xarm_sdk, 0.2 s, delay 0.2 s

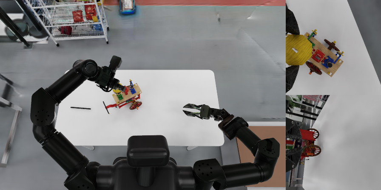R 412 -253 152, 29 82 -49, -96 25 -15, 17. L 485 169 324, 22 -10 -97, -39 -92 1, 61. Camera 29 1 1346, 37 1 -93, 1 -100 -1
right.set_servo_cartesian([411.7, -253.5, 151.8, -163.0, 58.9, -90.1])
right.set_gripper_position(157)
left.set_servo_cartesian([484.6, 168.7, 323.8, 179.5, -14.0, -22.9])
left.set_gripper_position(558)

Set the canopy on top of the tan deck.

right.set_servo_cartesian([411.8, -253.5, 151.9, -162.9, 58.9, -90.0])
left.set_servo_cartesian([509.1, 141.3, 318.0, 179.8, -14.1, -17.6])
left.set_gripper_position(182)
